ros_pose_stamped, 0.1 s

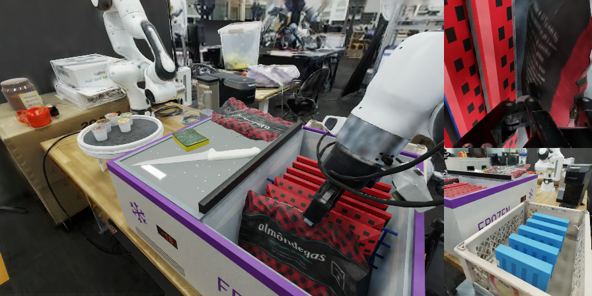R 383 318 212, 18 30 -94, -19 95 27, 32. Camera 258 629 553, 68 -53 -50, -62 -78 -1
pose: {position: {x: 0.3832, y: 0.3176, z: 0.2120}, orientation: {x: -0.082, y: 0.981, z: 0.144, w: 0.102}}
gripper: {position: 0.0320}

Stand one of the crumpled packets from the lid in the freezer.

pose: {position: {x: 0.3775, y: 0.3131, z: 0.2077}, orientation: {x: -0.092, y: 0.979, z: 0.138, w: 0.115}}
gripper: {position: 0.0001}
